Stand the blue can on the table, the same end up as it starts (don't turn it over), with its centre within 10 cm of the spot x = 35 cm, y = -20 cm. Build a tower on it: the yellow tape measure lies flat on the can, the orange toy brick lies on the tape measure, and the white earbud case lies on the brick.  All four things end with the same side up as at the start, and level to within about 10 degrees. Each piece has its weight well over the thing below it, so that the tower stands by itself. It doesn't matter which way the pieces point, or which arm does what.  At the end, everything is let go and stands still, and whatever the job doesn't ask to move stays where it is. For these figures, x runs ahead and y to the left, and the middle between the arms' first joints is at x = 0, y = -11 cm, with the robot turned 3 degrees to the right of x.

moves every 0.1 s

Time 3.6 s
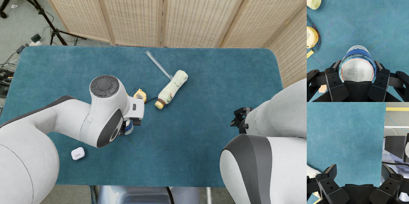C568 R560638273501600501499501400085e554555154 L471685300499600500496500400060e438549215

L562494476
L562497477
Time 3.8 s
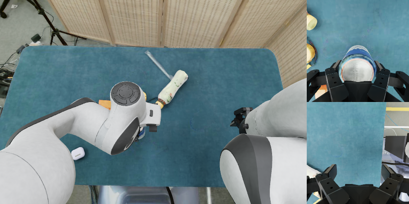C568 R560638273501600501499501400085e554555154 L487684293500600499496499400060e441549214

L554504480
L548509483
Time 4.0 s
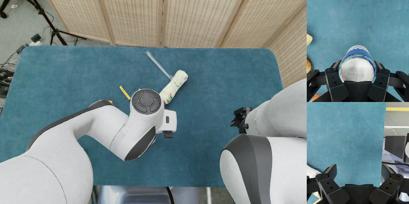C568 R560638273501600501499501400085e554555154 L498685288500600499496499400060e444549215

L533515490
L524517494
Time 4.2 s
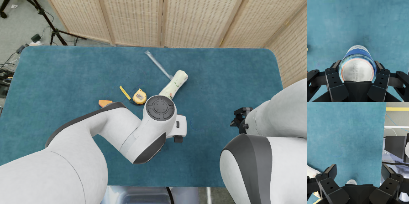C568 R560638273501600501499501400085e554555154 L505688286500600499496499400060e446551218

L509517499
L503514501
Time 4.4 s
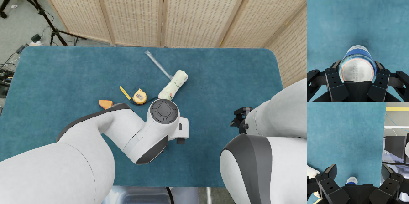C568 R560638273501600501499501400085e554555154 L506692285500600499496499400060e447552222

L500508502
L500505501
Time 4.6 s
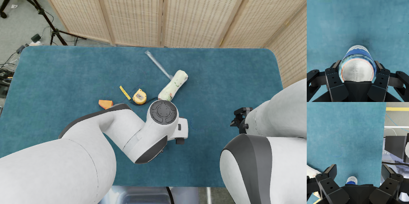C568 R560638273501600501499501400085e554555154 L506694286500600499496499400060e448553223

L501502500
L501502500
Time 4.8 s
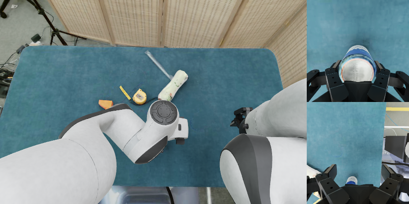C568 R560638273501600501499501400085e554555154 L506694286499600499496499400060e448553223

L501502500
L501502500
L501502500
L501502500
L501502500
L501502500
L501502500500500500524
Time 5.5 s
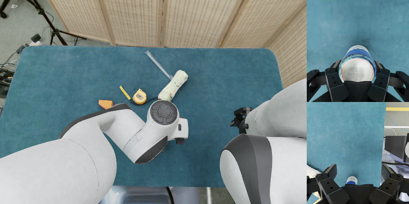C568 R560638273501600501499501400085e554555154 L506694286499600499496499400060e448553223

L501501500500500500524
L500495500500500500524
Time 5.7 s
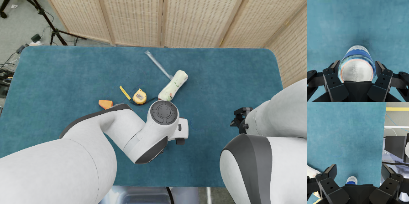C568 R560638273501600501499501400085e554555154 L506694286499600499496499400071e448553223

L500487501500500500518
L499471500500500500509
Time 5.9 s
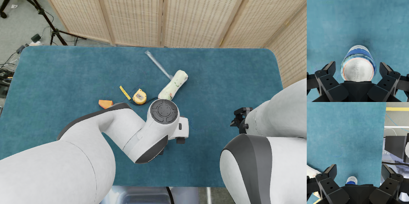C568 R560638273501600501499501400085e554555154 L506691286500600500496500400084e447552221

L499459499
L495461508500501500500
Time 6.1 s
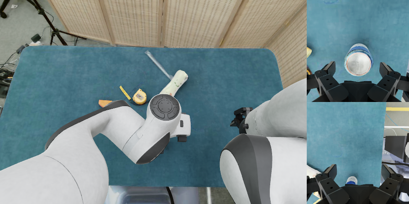C568 R560638273501600501499501400085e554555154 L507684286500600500496500400084e446550216

L490470519499503500500
L482487539499508500500
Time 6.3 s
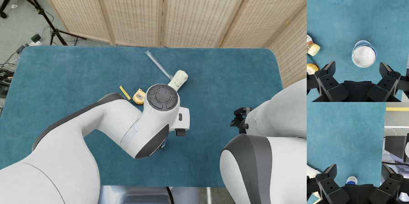C568 R560638273501600501499501400085e554555154 L504677292500600500492500400084e444549214

L477494551499512500500
L475506559499515500500
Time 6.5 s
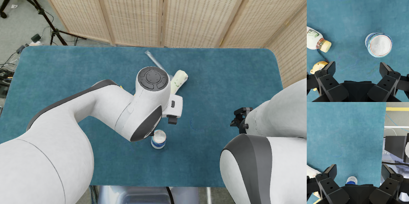C568 R560638273501600501499501400085e554555154 L499676303500600500483500402084e443551219

L475513559499517500500
L477521558499519500500
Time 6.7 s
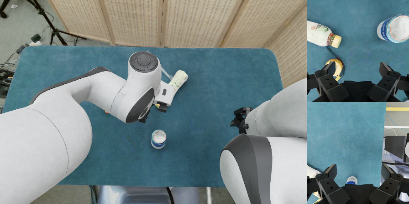C568 R560638273501600501499501400085e554555154 L493680316500600500470500405084e443554229

L477525556499520500500
L480530550499519500500
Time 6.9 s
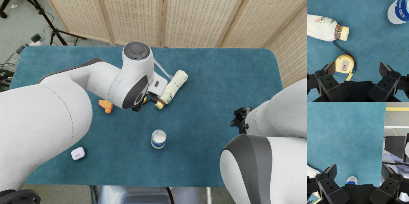C568 R560638273501600501499501400085e554555154 L488686327500600500456499410084e443560238

L482533544500517500500
L489532530500514500500
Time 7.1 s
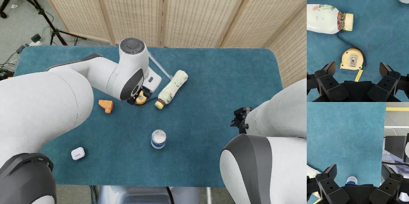C568 R560638273501600501499501400085e554555154 L485693335500600500446499416084e442565246

L494530519500511500500
L498521508500506500500
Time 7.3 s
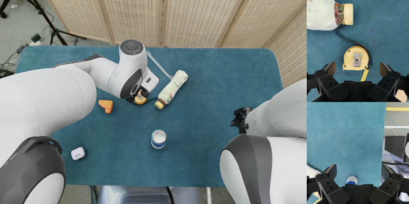C568 R560638273501600501499501400085e554555154 L484699338500600499440499420084e442569251

L499514503
L500505500
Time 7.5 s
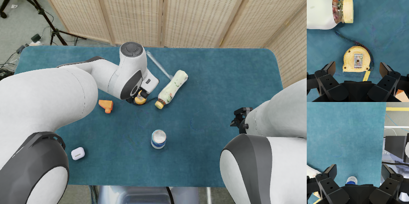C568 R560638273501600501499501400085e554555154 L484701338500600499440499420084e442571252

hold
hold
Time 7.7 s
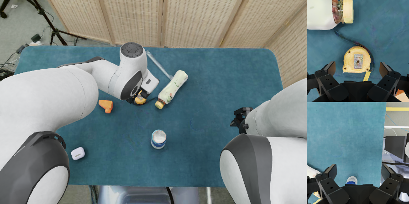C568 R560638273501600501499501400085e554555154 L484702338500600500440499420084e442571252

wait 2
L500504500500501500500
L500509500
L501515500500502500500
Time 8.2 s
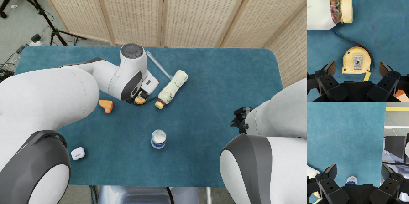C568 R560638273501600501499501400085e554555154 L484704338499600499439499421084e443572253

L501518501
L501514502
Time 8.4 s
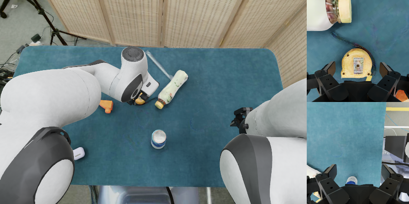C568 R560638273501600501499501400085e554555154 L484707338500600499438499422084e443574255

L500511502
L500507501500500500460
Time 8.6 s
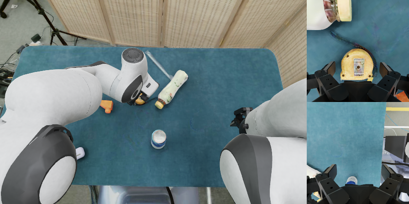C568 R560638273501600501499501400085e554555154 L484709338499600499438499422083e443575256

L501506500500500500460
L501503501500500500460
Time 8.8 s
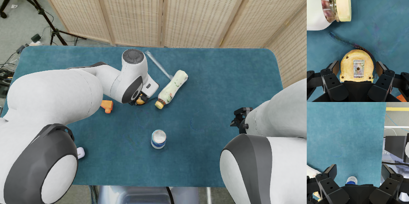C568 R560638273501600501499501400085e554555154 L484710338500600499438499422067e443575256

L500501501500500500460
L500500501500500500460
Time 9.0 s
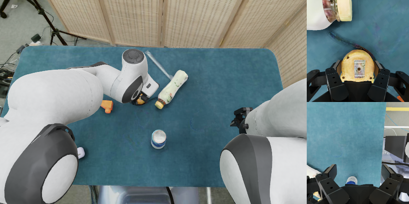C568 R560638273501600501499501400085e554555154 L484710339500600500438499422060e443575256

L500501500500500500460
L500500500500500500460
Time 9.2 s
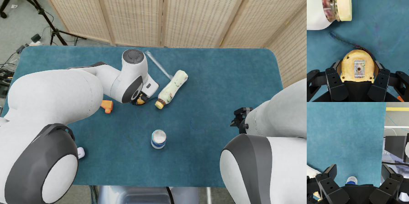C568 R560638273501600501499501400085e554555154 L484710339500600499438499421060e443575256

L500500500500500500460
L494499496
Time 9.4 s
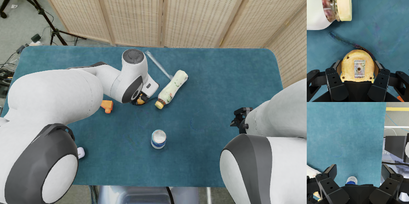C568 R560638273501600501499501400085e554555154 L484710339499600499438499421060e443575256

L488497492
L487487491
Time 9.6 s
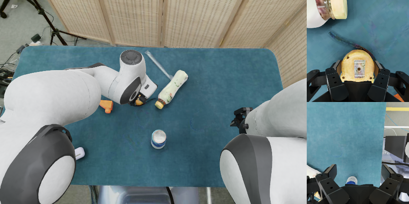C568 R560638273501600501499501400085e554555154 L481709337499600499438499421060e442574255

L491477494
L499457497
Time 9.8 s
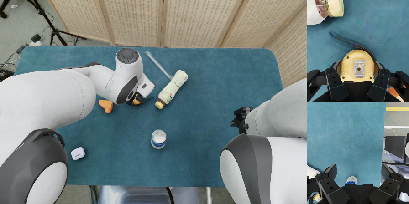C568 R560638273501600501499501400085e554555154 L480704337499600500438500421060e441570251

L501445496
L506438486
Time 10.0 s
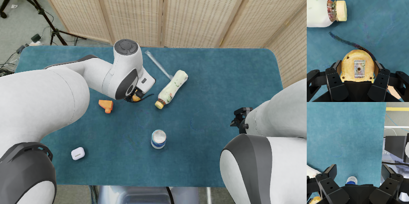C568 R560638273501600501499501400085e554555154 L480692336499600500438500421060e440565245

L511440475
L520451457
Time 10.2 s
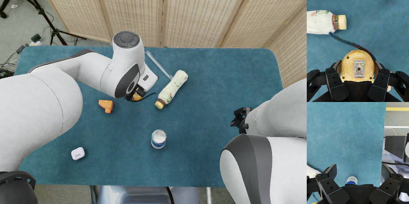C568 R560638273501600501499501400085e554555154 L483680330499600500438499422060e440558237

L523458449
L527470440
